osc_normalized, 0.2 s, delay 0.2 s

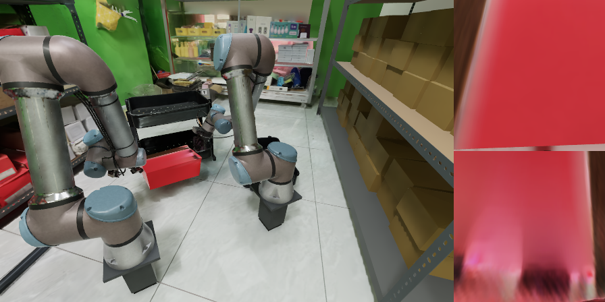R 503 -90 182, 12 48 -87, 97 12 21, 0. L 462 223 183, 24 -44 -87, -97 -13 -20, 0. Camera -499 191 835, 76 -38 -53, -44 -90 0

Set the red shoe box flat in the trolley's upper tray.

[0.000, 0.000, 0.073, 0.000, 0.000, 0.000, 1.00, -0.001, 0.000, 0.076, 0.000, 0.000, 0.000, 1.00]
